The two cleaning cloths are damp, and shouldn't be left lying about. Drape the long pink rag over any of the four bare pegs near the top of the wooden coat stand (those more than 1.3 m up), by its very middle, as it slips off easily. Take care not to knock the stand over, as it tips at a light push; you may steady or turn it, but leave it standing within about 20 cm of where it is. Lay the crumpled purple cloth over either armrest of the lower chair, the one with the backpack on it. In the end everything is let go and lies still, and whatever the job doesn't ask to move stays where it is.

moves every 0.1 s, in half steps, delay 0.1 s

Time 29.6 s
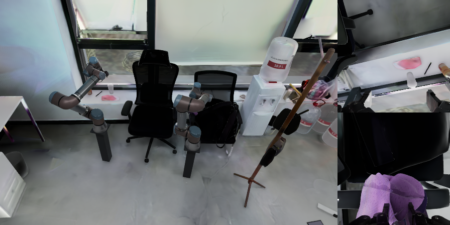C543 R589906705500600501499501400032 L340842750507588548402499518087

R500512500
R500512500
R500510500
R500510500
R500510500
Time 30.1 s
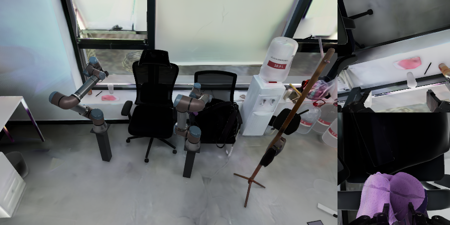C543 R589908705500600501499501400032 L340842750507588548402499518087

R500510500
R500510500
R500510500
R500510500
R500510500
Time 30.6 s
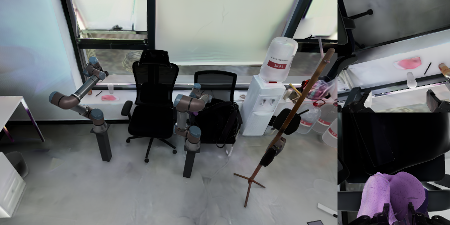C543 R589909706500600501499501400032 L340842750507588548402499518087

R500510500
R500508500
R500506500
R500504500
hold
